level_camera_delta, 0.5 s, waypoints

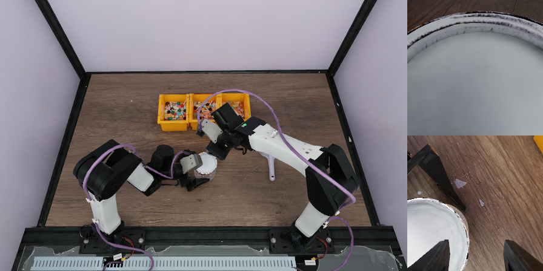R 24 834 459, -41 88 25, 50 -1 87, 38. L -9 920 416, 87 42 25, 28 0 -96, 87. Camera 945, -1 85 52, 100 1 0

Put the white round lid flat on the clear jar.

R558471473499499501514 L452483484500500499501
